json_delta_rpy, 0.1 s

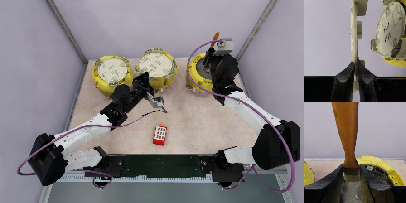R 460 -238 331, 100 -1 8, -1 -100 1, 24. L 341 63 314, 78 -63 -2, -1 1 -100, 4. Camera -109 19 852, 50 3 -87, 1 -100 -4

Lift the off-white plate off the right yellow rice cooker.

{"right": {"position": {"x": -2.5, "y": -1.9, "z": 6.9}, "rotation": {"roll": 0.1, "pitch": 1.3, "yaw": 0.0}, "grip": 0.00}, "left": {"position": {"x": 4.9, "y": 12.9, "z": 4.2}, "rotation": {"roll": 0.0, "pitch": 0.0, "yaw": 1.4}, "grip": 0.00}}
